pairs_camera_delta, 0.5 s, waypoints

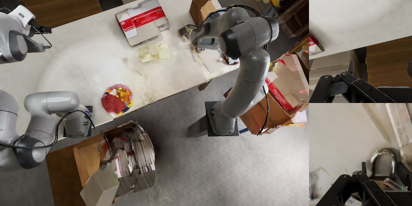R 336 -403 1382, -1 25 97, -99 -12 2, 54. L -569 -357 943, -3 -27 96, -100 4 -2, 88. Camera 1247, 1 -25 -97

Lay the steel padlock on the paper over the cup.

R: grip=-51
